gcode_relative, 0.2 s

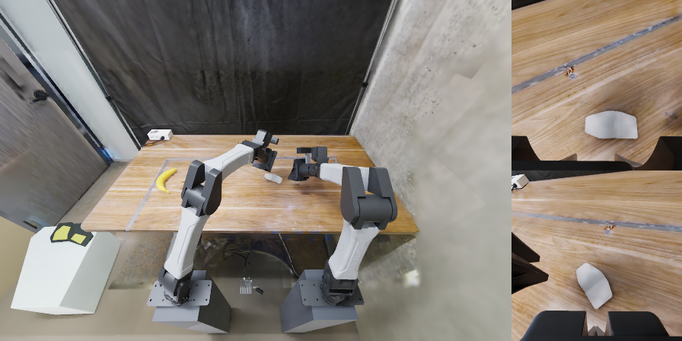R 453 -170 76, 62 53 -58, 42 -85 -32, 0. L 493 -48 100, 59 -32 -74, -46 -89 2, 44. Camera -120 0 700, 71 0 -70, 0 -100 0

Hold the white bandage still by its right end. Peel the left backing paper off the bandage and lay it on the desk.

T1 G91 G1 X2.1 Y0.9 Z-2.0 A0.5 B0.2 C0.2 S0.0
T2 G91 G1 X2.6 Y-4.7 Z-2.4 A0.0 B0.3 C-0.5 S44.0
